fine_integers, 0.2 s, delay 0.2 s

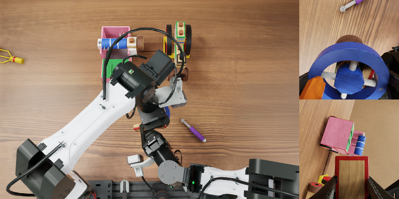R 182 40 141, 83 52 -20, 7 26 96, 31. L 218 4 190, -6 -26 -96, -95 -27 13, 77. Camera 20 23 905, 32 0 -95, -2 -100 -1
18225,4036,14132,8027,18327,13495,3103,21830,388,18971,23227,-17237,1615,7725

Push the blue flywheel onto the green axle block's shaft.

18292,4899,16246,7808,17867,14056,0,21402,417,17319,23230,-17303,934,3641
